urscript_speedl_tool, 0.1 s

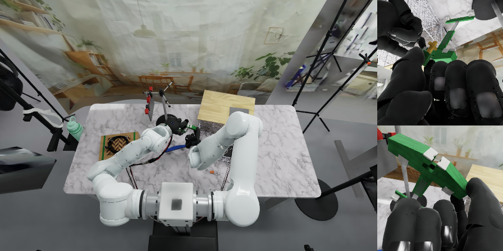R 35 1029 606, 37 -12 92, 49 -82 -30, 15, tips 6 -130 191, 20 -144 183, 11 -119 113, 15 -111 103, 21 -115 96. L -39 954 552, 42 91 -1, 15 -5 99, 12, tips -21 145 196, -15 153 196, -11 118 119, -7 115 105, 2 117 92. Camera 1289, -1 85 52, 100 1 0

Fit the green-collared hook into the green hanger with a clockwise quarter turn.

speedl(in_tool([0.000, 0.000, 0.000, 0.00, 0.00, 0.00]), a=5) # right
rq_move(255) # right
set_thumb([0.000, 0.000, 0.000]) # right
set_index([0.000, 0.000, 0.000]) # right
set_middle([0.000, 0.000, 0.000]) # right
set_ring([0.000, 0.000, 0.000]) # right
set_little([0.000, 0.000, 0.000]) # right
speedl(in_tool([-0.107, 0.082, 0.030, -0.19, -0.32, 0.11]), a=5) # left
rq_move(255) # left
set_thumb([0.000, 0.000, 0.000]) # left
set_index([0.000, 0.000, 0.000]) # left
set_middle([0.000, 0.000, 0.000]) # left
set_ring([0.000, 0.000, 0.000]) # left
set_little([0.000, 0.000, 0.000]) # left
